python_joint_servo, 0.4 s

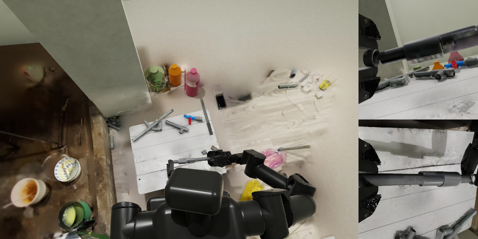R joints -10 -51 53 -92 7 2 29, 315 -150 142, 21 58 -79, 97 0 25, 20. L joints 3 3 -59 -51 -50 52 53, 313 100 143, 99 5 -14, -15 25 -96, 27. Camera 57 43 1509, 37 -2 -93, -9 -100 -1
right.servo_j([-0.170, -0.885, 0.921, -1.605, 0.126, 0.030, 0.501])
right.gripper.move(0.020)
left.servo_j([0.059, 0.061, -1.033, -0.886, -0.872, 0.907, 0.921])
left.gripper.move(0.027)

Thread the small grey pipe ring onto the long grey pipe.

right.gripper.move(0.000)
left.servo_j([0.014, 0.040, -1.117, -0.850, -0.764, 0.936, 0.964])
left.gripper.move(0.000)
